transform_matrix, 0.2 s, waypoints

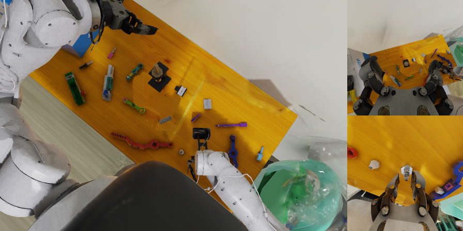R 313 -25 29, 11 11 -99, 62 -79 -2, 31. L 455 348 502, 79 -20 -58, -26 -97 -2, 120. Camera 182 20 1039, 19 16 -97, 63 -78 0
right matrix: 0.778 0.618 0.113 0.313 0.608 -0.786 0.114 -0.025 0.159 -0.019 -0.987 0.029; gripper: 0.031
left matrix: 0.561 -0.258 0.787 0.455 -0.163 -0.966 -0.201 0.348 0.812 -0.016 -0.584 0.502; gripper: 0.120

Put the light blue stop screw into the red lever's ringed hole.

right matrix: 0.780 0.614 0.118 0.337 0.604 -0.789 0.115 -0.051 0.164 -0.019 -0.986 0.079; gripper: 0.032
